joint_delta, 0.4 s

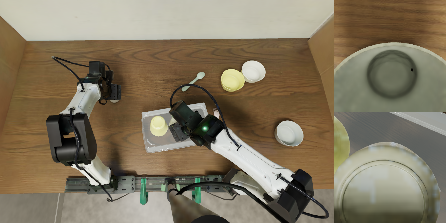R joints 47 77 62 -54 7 14, 225 -52 171, 33 16 -93, 50 -86 3, 77. L joints 3 107 72 -37 2 4, 405 275 71, 30 1 -96, 1 -100 0, 75. Camera 33 15 910, 32 0 -95, -1 -100 0

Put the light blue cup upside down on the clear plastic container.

R497520622420494494501 L500468583396498500460
